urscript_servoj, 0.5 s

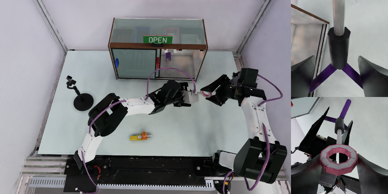R joints -14 72 57 -39 -36 42, 302 -254 194, 59 46 -66, -42 -52 -74, 53. L joints -54 124 81 18 3 43, 366 -170 101, 49 -77 -40, -77 -17 -61, 68. Camera -169 6 955, 51 2 -86, 2 -100 -2
servoj([-0.2357, 1.2524, 0.9861, -0.6848, -0.6228, 0.7336]) # right
rq_move(99) # right
servoj([-0.9449, 2.1559, 1.4174, 0.3160, 0.0587, 0.7550]) # left
rq_move(53) # left

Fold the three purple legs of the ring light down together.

servoj([-0.2344, 1.2505, 0.9851, -0.6909, -0.6162, 0.7323]) # right
rq_move(221) # right
servoj([-0.9270, 2.1640, 1.3659, 0.3530, 0.0769, 0.7659]) # left
rq_move(141) # left
